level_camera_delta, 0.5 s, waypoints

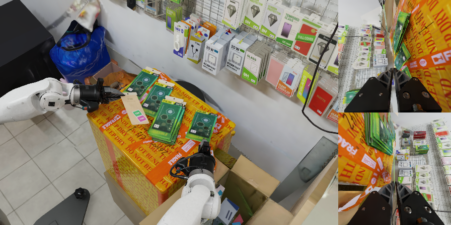R 124 875 554, 14 27 95, 8 -96 26, 4. L -182 877 774, 91 33 25, -31 94 -14, 1. Camera 959, 0 79 62, 100 0 0

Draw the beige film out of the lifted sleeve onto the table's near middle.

R500529503480501506510 L487525442495488518499
